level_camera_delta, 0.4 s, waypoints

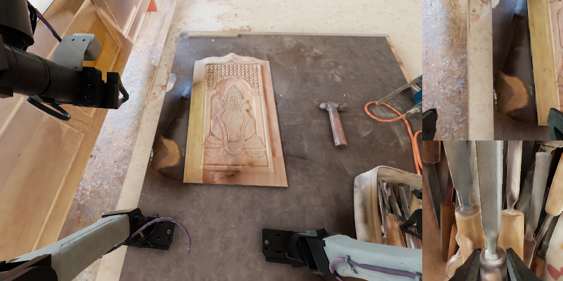R 505 517 -36, -1 100 -7, 97 -1 -24, 20. L -253 293 246, 4 88 47, 99 1 -10, 90. Camera 601, -4 91 40, 100 4 0

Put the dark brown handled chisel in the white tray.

R502509505503503501480 L500500500
